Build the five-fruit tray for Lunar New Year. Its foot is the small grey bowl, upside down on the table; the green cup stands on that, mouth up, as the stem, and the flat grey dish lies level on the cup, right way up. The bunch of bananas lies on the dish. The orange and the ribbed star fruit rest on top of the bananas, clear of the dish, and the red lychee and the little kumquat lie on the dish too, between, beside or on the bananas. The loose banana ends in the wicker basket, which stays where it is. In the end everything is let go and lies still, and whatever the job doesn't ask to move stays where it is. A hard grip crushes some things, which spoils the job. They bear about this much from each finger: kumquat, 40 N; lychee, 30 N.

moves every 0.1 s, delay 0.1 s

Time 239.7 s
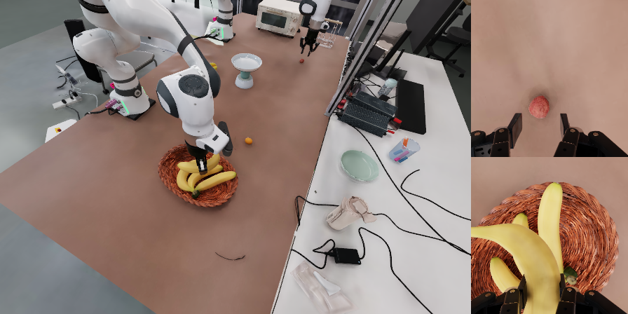C555 R479660349500600500516500401037e410542431 L639678620500600500579500438050e545558672

R501500500500549500490
R500501500500550500490
R500501500500550500490
R501501500500550501490
R501500501500549500490
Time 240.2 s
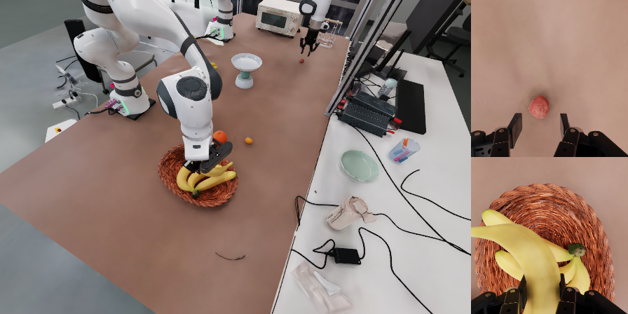C555 R479660349500600500429500430037e413543433 L639678620500600500579500438050e545558672

R501500501500549500490
R500500500500550500490
R493502506500535499490
R487504513500520498490
R482505518500517497490
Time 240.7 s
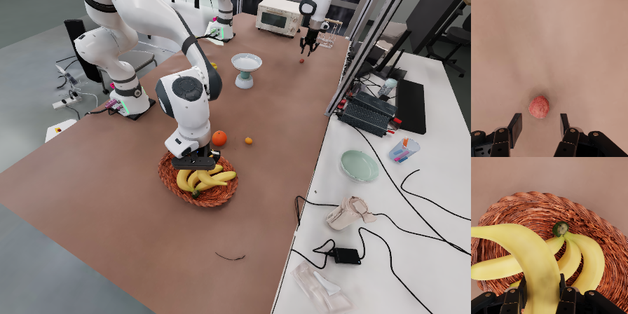C555 R478660350500600500400500501037e414542436 L639678620500600500579500438050e545558672

R481503517499518497490
R483504517499518497490
R483505518500517497490
R482504517500517497490
R482503516499518497490
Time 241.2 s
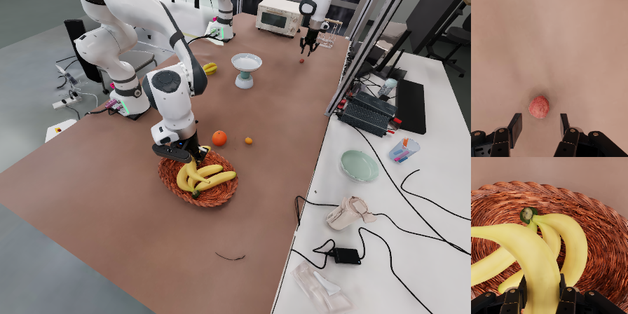C555 R469663358505600499406505533037e406535442 L639678620500600500579500438050e545558672

R482504517499518497490
R483505518499517497490
R483504517500518497490
R482504517500518497490
R482504517500517497490
